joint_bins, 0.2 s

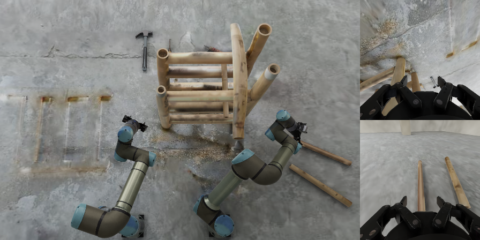R joints 47 -44 77 -142 -133 245, 548 -846 98, -30 -65 -70, -91 41 0, 88. L joints 72 -92 109 -141 -86 12, 607 238 307, 53 -8 -84, 41 89 17, 88. Camera 2 3 2158, 31 -1 -95, 0 -100 1

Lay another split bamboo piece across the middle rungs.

128 134 128 118 122 124 190 128 128 128 128 128 128 255
